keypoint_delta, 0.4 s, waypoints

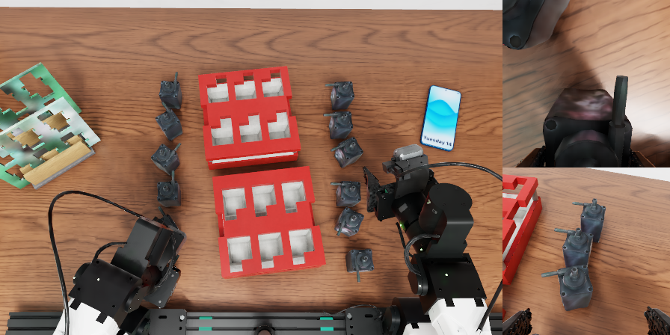R 248 730 248, -18 46 87, 97 -7 24, 63. L -172 833 66, 8 99 15, 90 0 -44, 41. Camera 903, 0 95 32, 100 0 0

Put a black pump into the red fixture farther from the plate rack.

R489471549502541466490540477 L504436507468497532541497494
